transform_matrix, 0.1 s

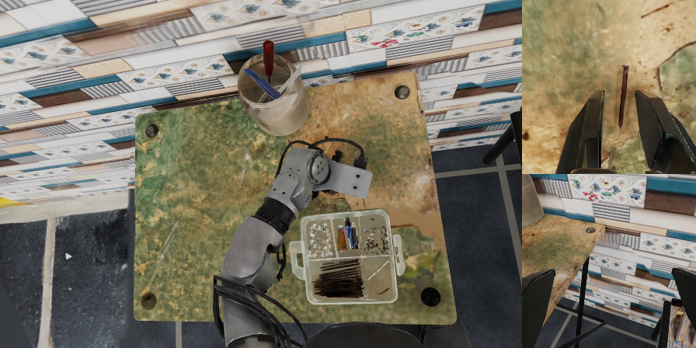R 243 -274 192, 87 39 -28, 40 -92 -5, 82. L 346 60 13, 1 -23 -97, -94 33 -9, 22. Camera 147 -5 870, 25 24 -94, -2 -97 -25
right matrix: 0.283 0.396 0.873 0.243 0.065 -0.916 0.395 -0.274 0.957 -0.055 -0.285 0.192; gripper: 0.082
left matrix: -0.347 -0.938 0.013 0.346 -0.914 0.335 -0.228 0.060 0.209 -0.091 -0.974 0.013; gripper: 0.022

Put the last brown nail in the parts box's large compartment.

right matrix: 0.282 0.398 0.873 0.243 0.065 -0.916 0.397 -0.274 0.957 -0.055 -0.284 0.192
left matrix: -0.345 -0.939 0.004 0.345 -0.917 0.336 -0.215 0.062 0.200 -0.077 -0.977 0.008; gripper: 0.000
